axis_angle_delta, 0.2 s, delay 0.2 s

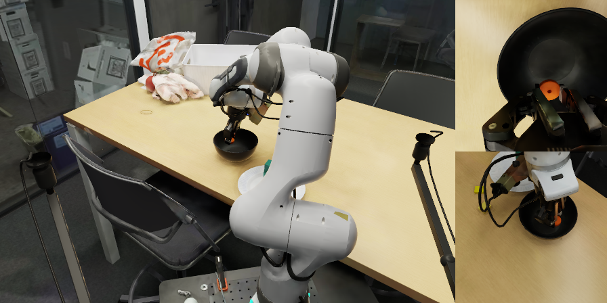R 672 32 60, 13 18 -98, -86 51 -2, 36. Camera -515 197 842, 81 -11 -57, -13 -99 -1

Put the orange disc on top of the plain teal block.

position: -4.7 -2.1 8.2; rotation: -0.40 0.92 -0.05 2.3; gripper: 0.0
